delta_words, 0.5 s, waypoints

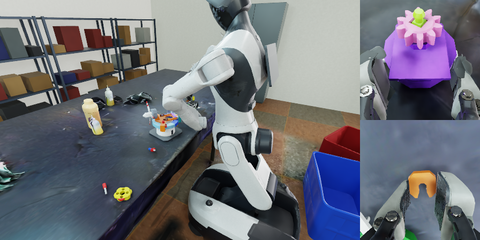R 71 661 1645, -16 97 19, 76 0 65, 26. L 109 641 1273, -4 25 97, 100 0 4, 65. Camera 684, 0 47 88, 100 0 0

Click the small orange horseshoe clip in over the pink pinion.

R right 1 up 61 near 42 ccw 15 tipright 1 close 26 L right 0 tipaway 0 close 41
